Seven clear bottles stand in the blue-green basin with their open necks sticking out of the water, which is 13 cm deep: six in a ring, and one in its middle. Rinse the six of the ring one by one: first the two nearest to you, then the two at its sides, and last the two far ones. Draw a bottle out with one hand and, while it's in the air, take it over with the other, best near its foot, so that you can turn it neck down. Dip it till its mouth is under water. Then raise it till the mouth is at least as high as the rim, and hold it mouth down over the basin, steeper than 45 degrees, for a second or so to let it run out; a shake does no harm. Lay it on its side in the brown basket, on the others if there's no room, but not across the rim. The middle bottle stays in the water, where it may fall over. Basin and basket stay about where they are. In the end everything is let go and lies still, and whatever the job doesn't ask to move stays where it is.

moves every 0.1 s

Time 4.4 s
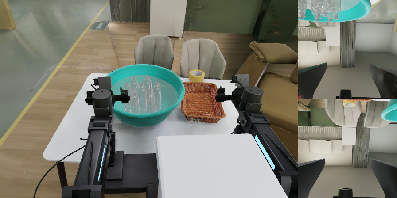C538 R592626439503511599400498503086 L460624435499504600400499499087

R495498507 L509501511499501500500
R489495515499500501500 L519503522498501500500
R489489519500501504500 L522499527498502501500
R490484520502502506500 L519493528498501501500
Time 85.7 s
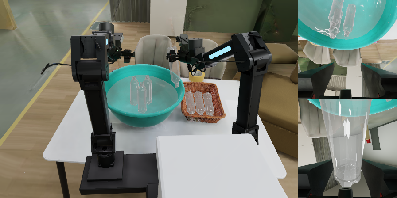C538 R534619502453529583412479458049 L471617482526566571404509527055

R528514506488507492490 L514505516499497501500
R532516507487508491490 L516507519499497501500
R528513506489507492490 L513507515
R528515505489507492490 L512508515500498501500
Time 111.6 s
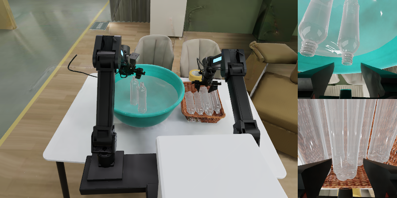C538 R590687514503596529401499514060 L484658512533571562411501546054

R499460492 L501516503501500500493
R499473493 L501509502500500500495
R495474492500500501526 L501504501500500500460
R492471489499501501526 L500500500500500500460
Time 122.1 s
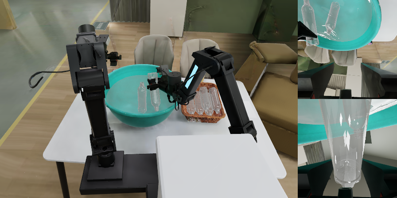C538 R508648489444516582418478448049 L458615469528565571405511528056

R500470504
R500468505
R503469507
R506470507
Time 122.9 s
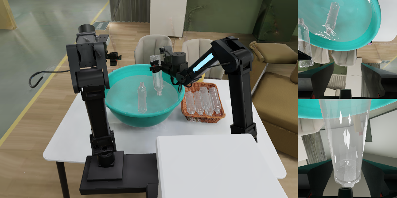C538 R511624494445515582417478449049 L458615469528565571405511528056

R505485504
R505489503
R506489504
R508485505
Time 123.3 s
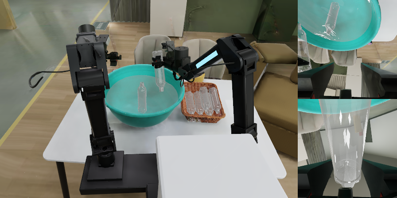C538 R514620496445516582417478449049 L458615469528565571405511528056

R506487503
R504490502
R504491502
R504491503
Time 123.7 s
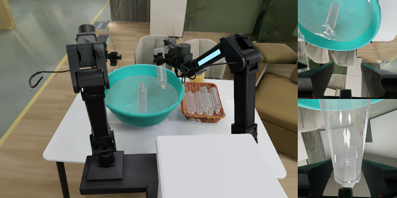C538 R515617497445516582417478449049 L458615469528565571405510528056

R504490503
R504490502
R503493501
R501495500
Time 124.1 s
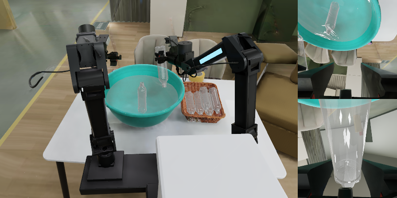C538 R517616498445516582417478449049 L458614469528565571405510528056

R500496500
R500496500
R500496500
R500496500
R500497500
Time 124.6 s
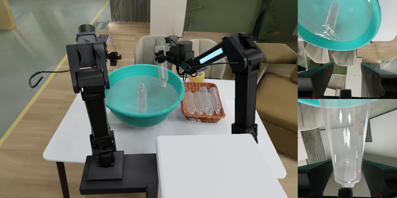C538 R517615498444516582417478448049 L458614469528565571405510528056

hold
hold
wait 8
R514504505498501500490
R528508509495502499490
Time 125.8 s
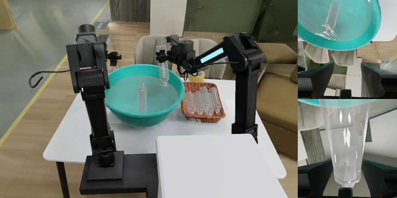C538 R520615499445516582417477449049 L458614469528565571405510528056

R533511510494503499490
R531515509489503497490
R530516508485504497490
R525513506487504498490
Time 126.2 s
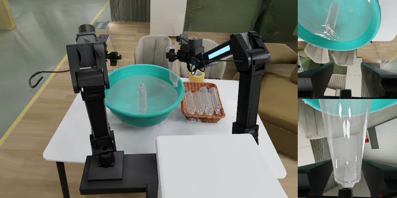C538 R533619503450529582414474457049 L458614469528565571405510528056

R525514506487504498490
R528517508484504497490
R524514507487504497490
R524518506486505497490
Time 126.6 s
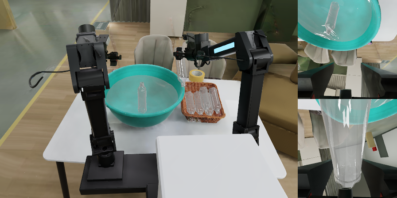C538 R543622506456542579411471466049 L458614469528565571405510528056

R526522507483505497490
R524519506486505498490
R524521505486505497490
R525523506484504497490
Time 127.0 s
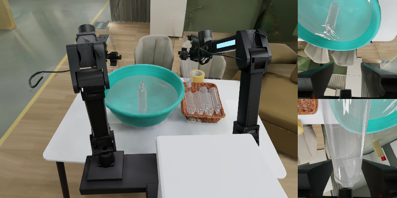C538 R552627509462557573408469477049 L458614469528565571405510528056

R523520505487504497490
R523523504486504497490
R524525507484505497490
R521522505486504497490
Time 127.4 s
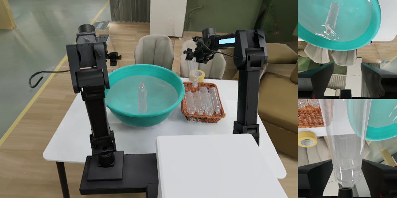C538 R562634512468570564406468488049 L458614469528565571405510528056

R522526503485504497490
R522529505484505496490
R519526503487505497490
R518529501485505496490
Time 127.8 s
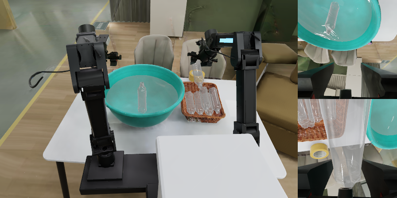C538 R569641514474580554404470498049 L458614469528565571405510528056

R518532505484505496490
R516529502486504497490
R515534499486505497490
R512535502486505497490
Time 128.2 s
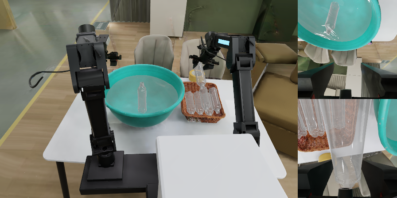C538 R575651517479588542404474507049 L458614469528565571405510528056

R511536501487505497490
R509539498490503497490
R505539500494502498490
R503539502496502499490
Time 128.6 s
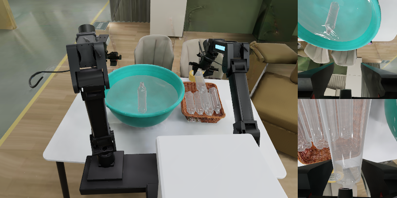C538 R577664518483593533403477513049 L458614469528565571405510528056

R500540502497501499490
R498539502
R497538501
R497526500
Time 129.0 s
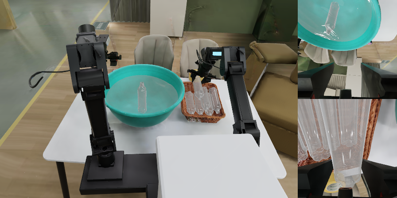C538 R577676519483593532403478513049 L458614469528565571405510528056

R496521500
R496521499
R496523498
R497521497
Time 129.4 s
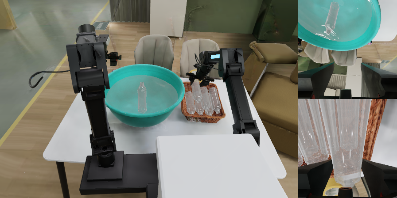C538 R575681519483593532403477513049 L458614469528565571405510528056

R498516498
R498515498
R498515497
R498515497
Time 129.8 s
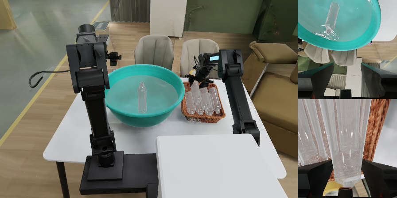C538 R575684519483593532403477513049 L458614469528565571405510528056

R498516497
R498514497
R499511496
R499509496
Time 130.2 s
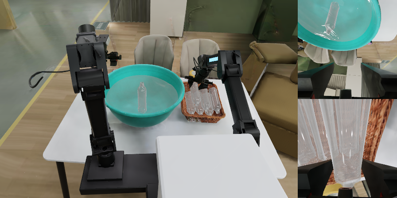C538 R574686519483593532403477513049 L458614469528565571405510528056

R499508497
R499507497
R500507497
R500507497
R500506497
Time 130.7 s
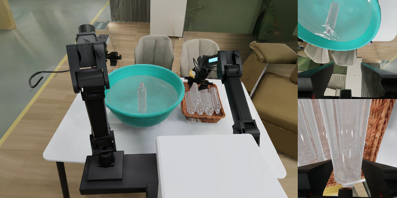C538 R574688519483593532403478514049 L458614469528565571405510528056

R500503498
hold
hold
hold
R500501499500500500514
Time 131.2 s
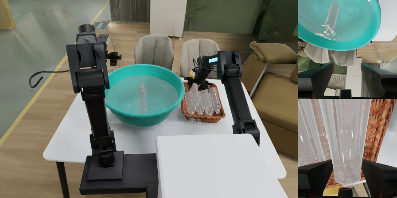C538 R574688518483594531403478514050 L458614469528565571405510528056

R500501500500500500512
R500499501501500500509
hold
hold
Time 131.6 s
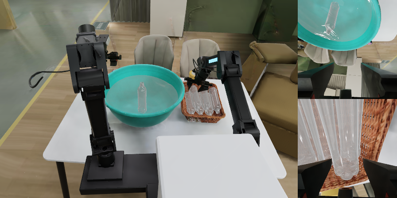C538 R574689518484594531403478514060 L458614469528565571405510528056

R500498501
R501488497
R503478493
R506466491
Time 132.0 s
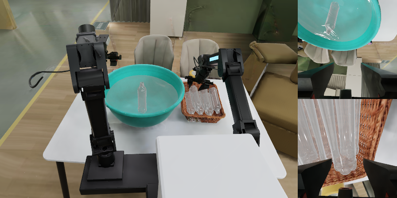C538 R575683517484593532403478514060 L458614469528565571405510528056

R508462488
R510460483499500500526
R509459481499500500526
R508459478499500500514
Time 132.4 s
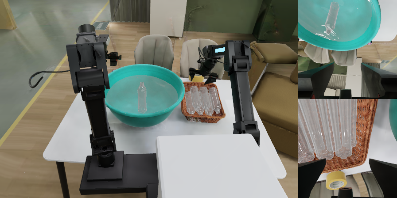C538 R578667511484593532404478515084 L458614469528565571405510528056

R507460477
R507461475
R507461474
R506462472
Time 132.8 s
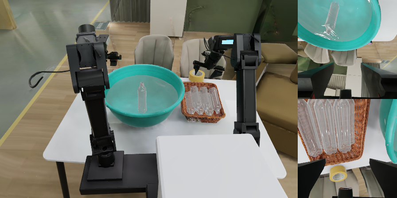C538 R580651502484593533404479515084 L458614469528565571405510528056

R506462472
R504478482
R502493492
R500502496
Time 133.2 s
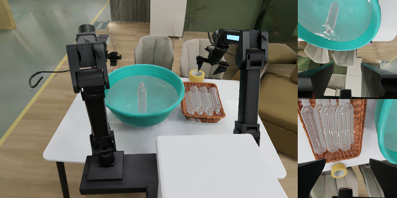C538 R581643497484593533404479515084 L458614469528565571405510528056

R500501498
hold
hold
hold
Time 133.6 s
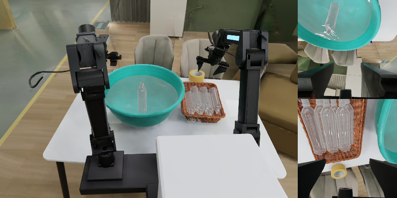C538 R581644497484593532404478515084 L458614469528565571405510528056

hold
hold
hold
hold
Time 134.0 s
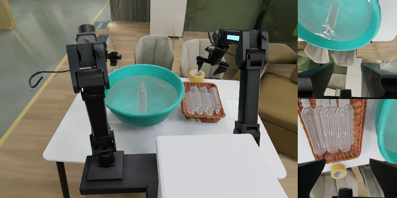C538 R581644497484593532404478515084 L458614469528565571405510528056

hold
hold
hold
hold
